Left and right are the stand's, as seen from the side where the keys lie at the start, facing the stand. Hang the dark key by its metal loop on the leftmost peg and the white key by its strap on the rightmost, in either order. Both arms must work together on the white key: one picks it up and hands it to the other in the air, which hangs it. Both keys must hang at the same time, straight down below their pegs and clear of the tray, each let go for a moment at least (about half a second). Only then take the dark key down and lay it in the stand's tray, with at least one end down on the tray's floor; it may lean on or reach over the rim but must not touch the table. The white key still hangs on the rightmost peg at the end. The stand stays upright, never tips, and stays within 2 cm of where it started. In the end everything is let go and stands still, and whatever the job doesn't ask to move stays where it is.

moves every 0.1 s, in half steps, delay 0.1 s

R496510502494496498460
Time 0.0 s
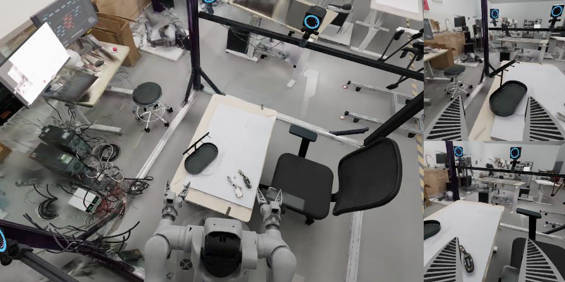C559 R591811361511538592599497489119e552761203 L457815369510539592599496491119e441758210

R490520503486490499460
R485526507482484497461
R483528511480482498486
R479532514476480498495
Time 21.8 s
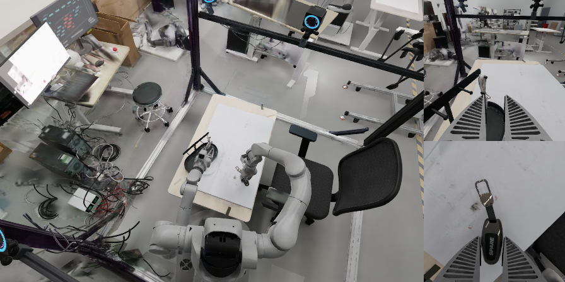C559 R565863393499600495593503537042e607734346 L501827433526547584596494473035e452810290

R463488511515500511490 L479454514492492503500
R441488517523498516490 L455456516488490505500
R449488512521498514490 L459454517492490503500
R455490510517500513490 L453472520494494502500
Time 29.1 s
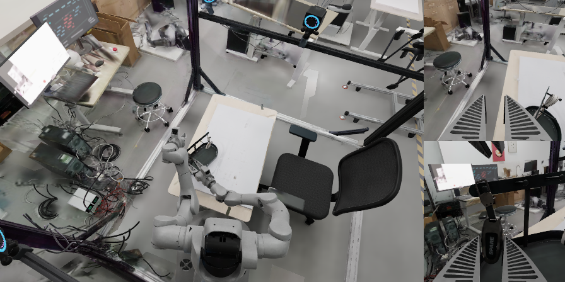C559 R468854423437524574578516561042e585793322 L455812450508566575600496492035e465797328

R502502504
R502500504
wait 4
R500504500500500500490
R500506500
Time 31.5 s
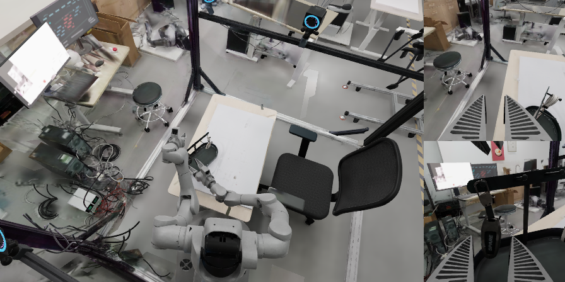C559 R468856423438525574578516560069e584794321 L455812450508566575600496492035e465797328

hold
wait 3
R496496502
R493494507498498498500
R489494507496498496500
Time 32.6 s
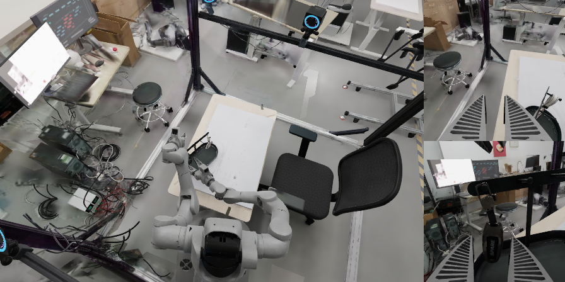C559 R467855425437528572577516561069e585792324 L455812450508566575600496492035e465797328

hold
R498500500500500500460
R498500500500500500460
R498498502500500500460
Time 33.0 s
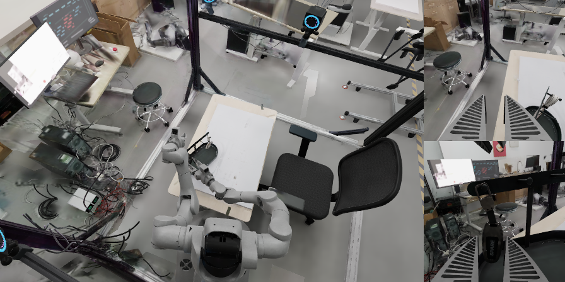C559 R467855425437528572577516561045e585792324 L455812450508566575600496492035e465797328

R498500500500500500460
R498500500500500500460
R500500500500500500460
R502496500
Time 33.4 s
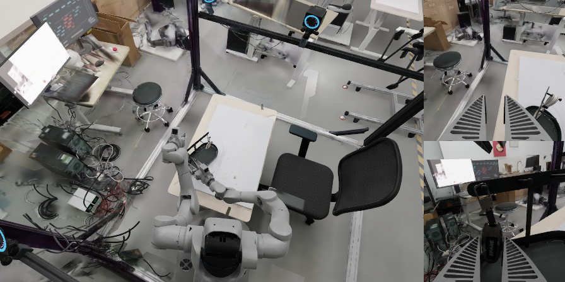C559 R466855425437528572577516561041e585792324 L455812450508566575600496492035e465797328

R502490502
R502488504
R504486506
R506492505
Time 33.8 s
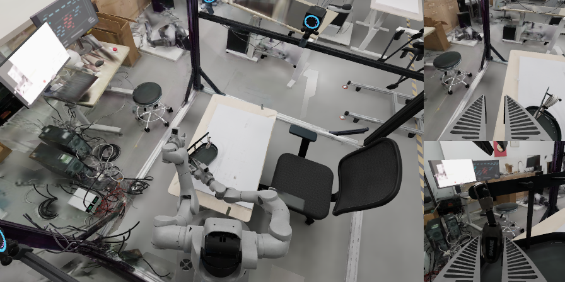C559 R466853425437528572577516562041e586791325 L455812450508566575600496492035e465797328

R506496505
R504500504
R504500504
R504500504
R504500504
R504500504
hold
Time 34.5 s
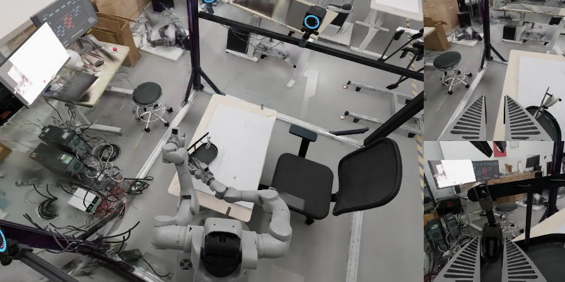C559 R467853425437528572577516561041e586791325 L455812450508566575600496492035e465797328

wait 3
R502502500
R502504498
R506502496
R507502491
R505502490
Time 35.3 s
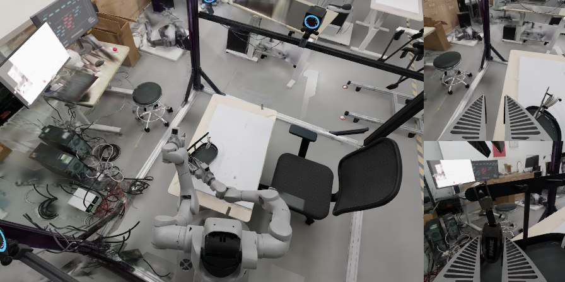C559 R468853425437528573578516561041e587791325 L455812450508566575600496492035e465797328

R505502488
R505504486
R505504486
R505504486
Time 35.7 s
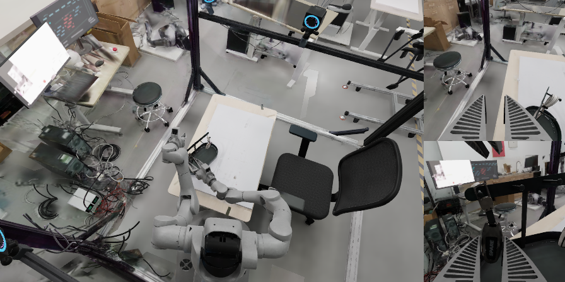C559 R469853424437528573578516561041e589790325 L455812450508566575600496492035e465797328

R507502485
R505502488
R505504490
R505504488
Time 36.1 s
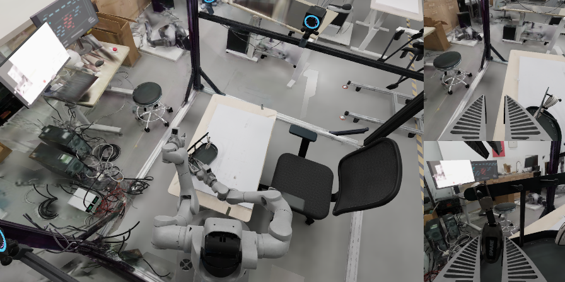C559 R471853423437528573578516561041e590790324 L455812450508566575600496492035e465797328

R505504488
R503502490
R501502492
R500502494
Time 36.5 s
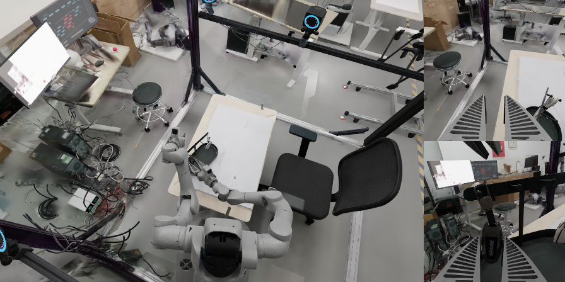C559 R472853422437528573578516561041e591790324 L455812450508566575600496492035e465797328

R498502494
R498504494
R498502496
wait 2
R498502496
R496502496
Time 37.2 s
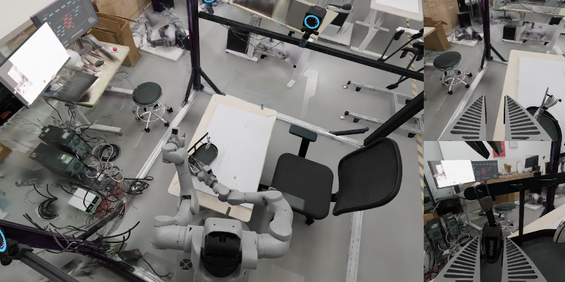C559 R472853421437528573578516561041e592790324 L455812450508566575600496492035e465797328

R496502496
R496504496
R498504496
hold
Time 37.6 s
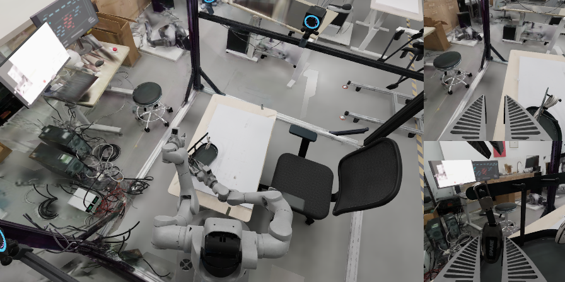C559 R471853421437528572577516561041e591790324 L455812450508566575600496492035e465797328

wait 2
R502502496
R504502496
R504502494
R506502496
R507502493
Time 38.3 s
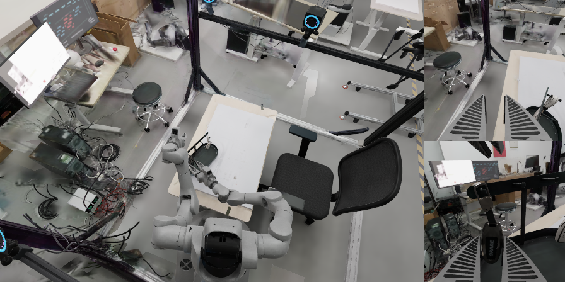C559 R471853420437528572577516561041e591790323 L455812450508566575600496492035e465797328

R509500493
R509500493
R509500493
R506500498
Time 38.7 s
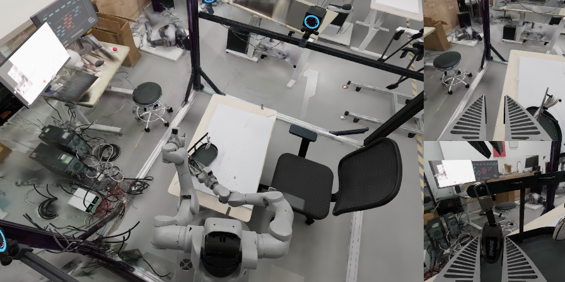C559 R473853419437528572578516561041e593790323 L455812450508566575600496492035e465797328

hold
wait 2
R510498495
R517498489
R521500486
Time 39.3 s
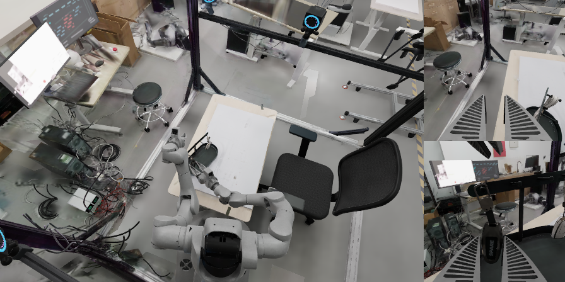C559 R474854417437528572577516561041e595790323 L455812450508566575600496492035e465797328

R523498486
R518500495501494492490
R514500505503490484490
R513498511506484473490
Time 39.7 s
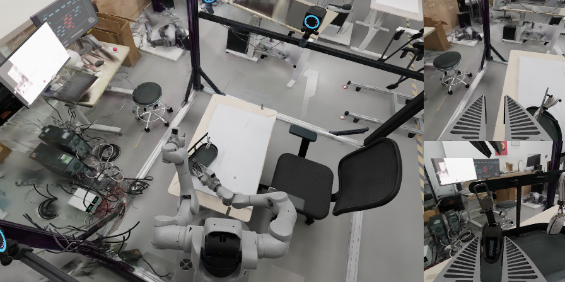C559 R477854415436530571576513563041e599787323 L455812450508566575600496492035e465797328

R515498511505480467490
R515496515507480467490
R517496517507480467490e517452533
R515496513505480465490e513452531
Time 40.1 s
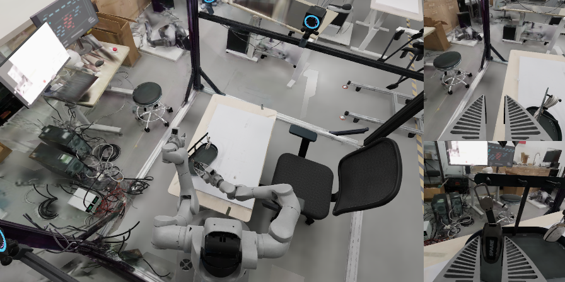C559 R480856416435542563568494573041e603777330 L455812450508566575600496492035e465797328

R517494515505480467490
R513490517507478467490
R517496515507478465490
R511494513507478467490
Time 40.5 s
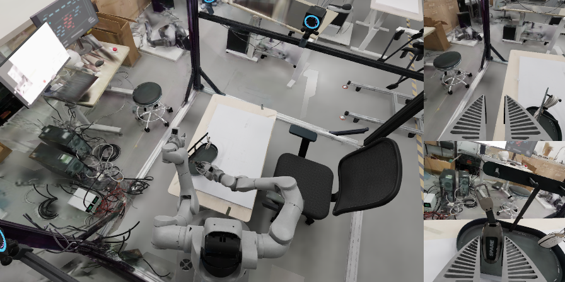C559 R483856418439556556553477582041e604768337 L455812450508566575600496492035e465797328

R511496513507480467490
R507498517507480465490
R504498520505478465490
R502496528505478465490
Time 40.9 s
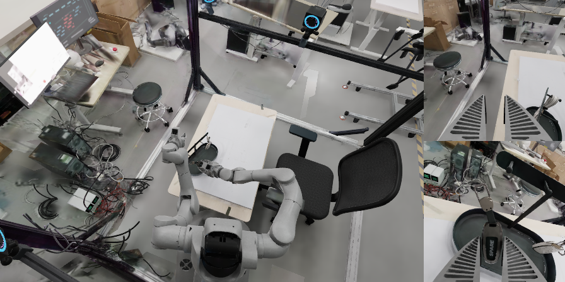C559 R485857420446568550533463587041e600758345 L455812450508566575600496492035e465797328

R503496534507478465490
R501498534507478465490e444472527
R501500532507480465490e440476523
R497498532505482467490
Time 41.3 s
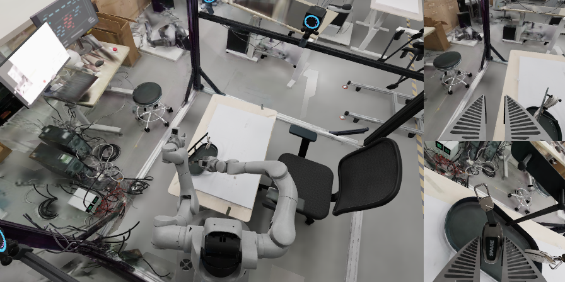C559 R486858425457578545509455589041e589750351 L455812450508566575600496492035e465797328

R496498530505480467490
R499498532507478465490
R499498532507478465490
R496502528506482469490
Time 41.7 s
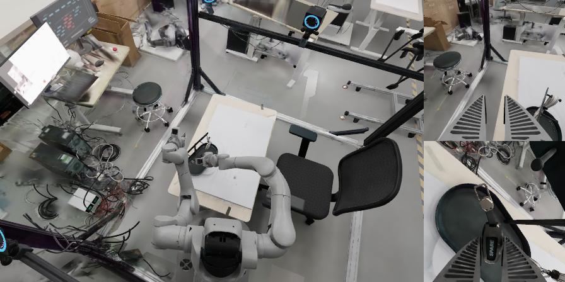C559 R487860431470586542485452586041e576746354 L455812450508566575600496492035e465797328

R496506526506484471490
R497518518504488480490
R493528511503492488490
R496540498500496496490
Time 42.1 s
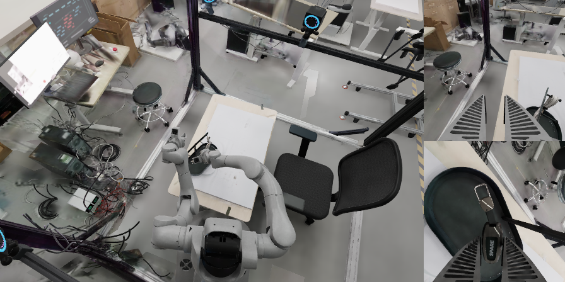C559 R487862436481588543468453582041e564746354 L455812450508566575600496492035e465797328

R496540494e493546487
R500532494e499542488
R502526494
R502514498498502500517
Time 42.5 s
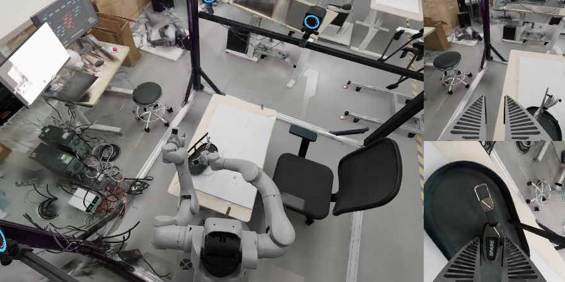C559 R487869436481588543466453581041e563753352 L455812450508566575600496492035e465797328

R498502498498500500517
R496500496498500500516
R496498498
R496498498
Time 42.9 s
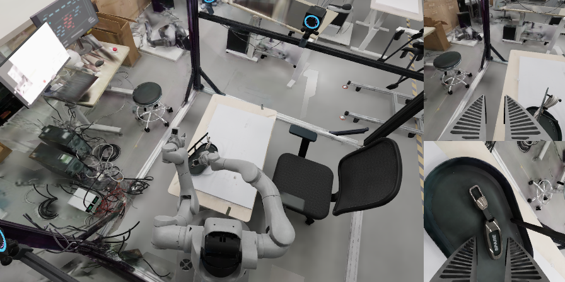C559 R487870436482589542466454582056e562754351 L455812450508566575600496492035e465797328

R496500498
R498498498
R500490496
R502480494
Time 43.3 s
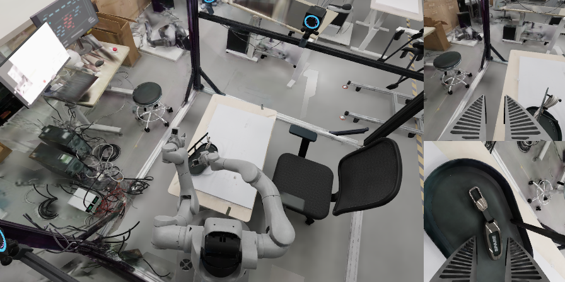C559 R487870435481589542466454582056e562754351 L455812450508566575600496492035e465797328

R506468496
R506460498
R508450495
R509442491
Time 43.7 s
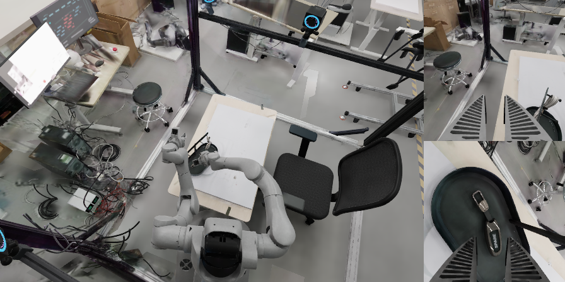C559 R487864433481589541466455582056e565748353 L455812450508566575600496492035e465797328

R515428487e539452511
R517416483e545448510
R524414478
R524412476
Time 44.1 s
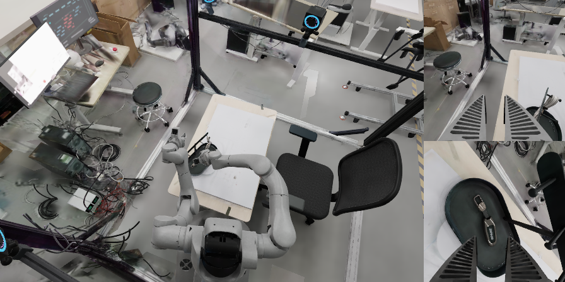C559 R489850428481589542466454582056e572738355 L455812450508566575600496492035e465797328

R518422480
R515432487
R510460495
R506484504
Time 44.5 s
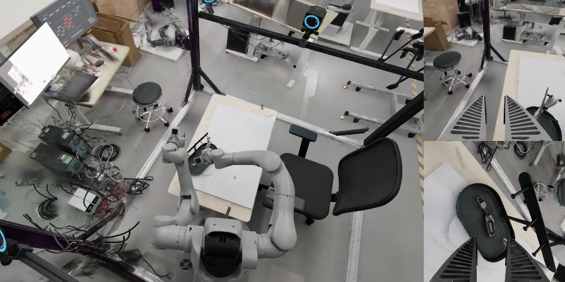C559 R491837423481589542466454582056e578728356 L455812450508566575600496492035e465797328

R502496504
hold
hold
hold
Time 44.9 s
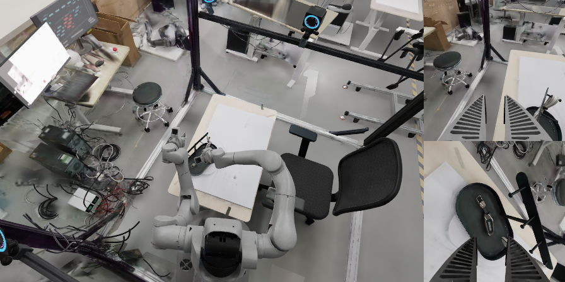C559 R492836423481589542466454582056e578727356 L455812450508566575600496492035e465797328

hold
hold
hold
hold
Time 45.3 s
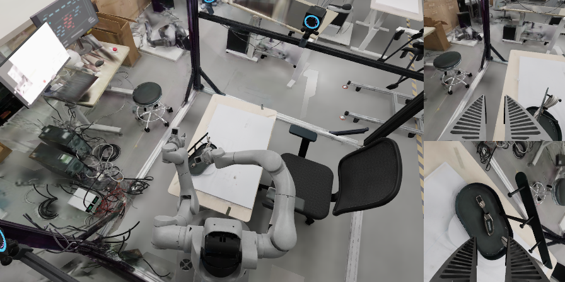C559 R492836423481589542466454582056e578727356 L455812450508566575600496492035e465797328

hold
hold
hold
hold
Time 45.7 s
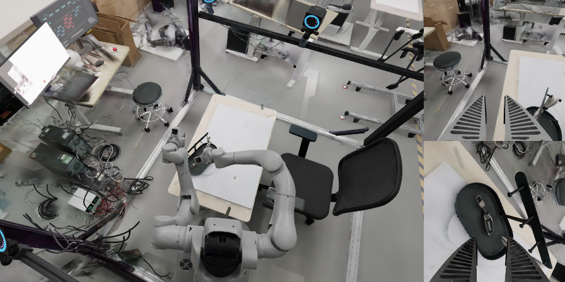C559 R492836424481589542466454582056e578727356 L455812450508566575600496492035e465797328

done
